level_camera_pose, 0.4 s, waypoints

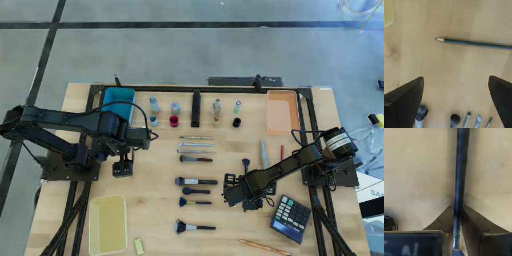R 210 1033 239, 3 95 31, -99 0 11, 6. L -226 880 296, 0 100 0, -15 0 99, 60. Camera 1046, 0 91 41, 100 0 0
R552758310503595531401500511006 L444720324500600500485500599060

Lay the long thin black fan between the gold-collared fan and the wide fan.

R553757310504595531401500512000
